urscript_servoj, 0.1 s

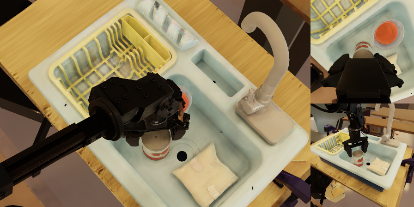R joints -4 -6 25 1 69 -61, 266 -19 94, -1 0 -100, 82 -57 -1, 51. Camera 123 -168 733, 26 27 -93, 72 -70 0
servoj([-0.0692, -0.1013, 0.4364, 0.0114, 1.2099, -1.0577])
rq_move(2)

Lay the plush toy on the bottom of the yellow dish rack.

servoj([-0.1218, -0.0931, 0.3605, 0.0107, 1.2646, -1.1877])
rq_move(0)
